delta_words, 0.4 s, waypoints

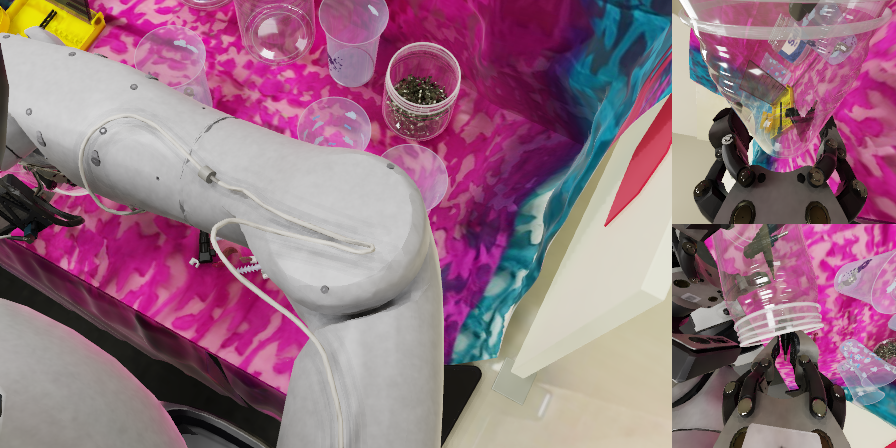R -270 784 333, -8 98 18, 72 -6 69, 14. L -367 842 385, 40 10 91, 50 81 -31, 98. Camera 946, 0 95 32, 100 0 0

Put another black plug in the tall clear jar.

R left 1 down 2 away 1 tipaway 0 open 10 L right 0 tipaway 0 close 41
